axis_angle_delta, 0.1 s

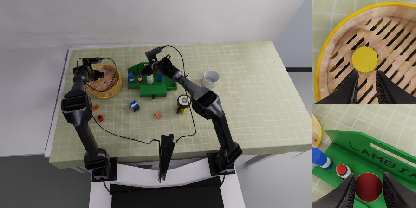R 495 55 151, 56 31 -77, 48 -88 -1, 31. L 497 379 91, 51 4 -86, 9 -100 1, 20. Camera -196 48 991, 48 -2 -88, -5 -100 0

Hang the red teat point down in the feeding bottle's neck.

right position: 0.1 -0.1 0.2; rotation: -0.17 -0.91 -0.37 0.5; gripper: 0.0
left position: 0.2 0.2 0.0; rotation: 0.84 -0.31 -0.45 0.7; gripper: 2.0
